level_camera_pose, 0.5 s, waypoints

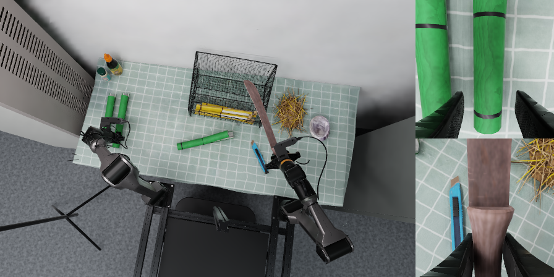R 298 1145 147, -3 90 43, 93 -14 35, 26. L -442 1253 246, 4 98 18, 99 -2 -12, 47. Camera 1308, 0 98 19, 100 0 0
R574786287497590543593486535026 L389813311504598518599498488047

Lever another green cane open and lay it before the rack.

R574786287497590543593486535000 L389824310504599516599498487048
